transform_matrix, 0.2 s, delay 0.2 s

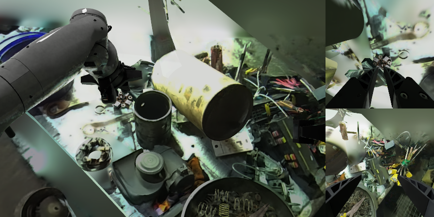R 467 -216 211, 56 6 -83, 14 -99 2, 89. L 610 241 53, 27 -6 -96, -22 97 -13, 23. Camera 95 20 739, 57 11 -81, 20 -98 0
right matrix: 0.820 0.141 0.555 0.467 0.126 -0.990 0.065 -0.216 0.559 0.017 -0.829 0.211; gripper: 0.089
left matrix: -0.936 -0.220 0.274 0.610 -0.245 0.967 -0.063 0.241 -0.251 -0.126 -0.960 0.053; gripper: 0.023

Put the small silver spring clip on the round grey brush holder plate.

right gripper: 0.090
left matrix: -0.932 -0.219 0.288 0.606 -0.248 0.966 -0.067 0.244 -0.263 -0.134 -0.955 0.088
